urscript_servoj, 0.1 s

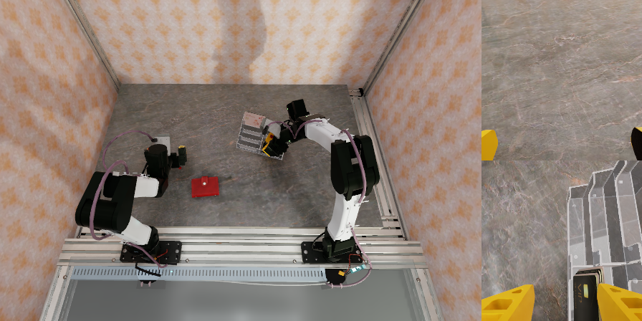R joints 15 111 77 -34 -37 -49, 386 -98 76, 12 65 -75, 95 -29 -10, 45. L joints -4 87 22 37 -11 -5, 372 289 65, 88 9 -47, 8 -100 -3, 93. Camera -165 1 938, 49 0 -87, 1 -100 0
servoj([0.2637, 1.9455, 1.3446, -0.5978, -0.6428, -0.8497]) # right
rq_move(131) # right
servoj([-0.0681, 1.5151, 0.3770, 0.6508, -0.1980, -0.0874]) # left
rq_move(0) # left

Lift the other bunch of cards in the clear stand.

servoj([0.2630, 1.9049, 1.3195, -0.5415, -0.6005, -0.8489]) # right
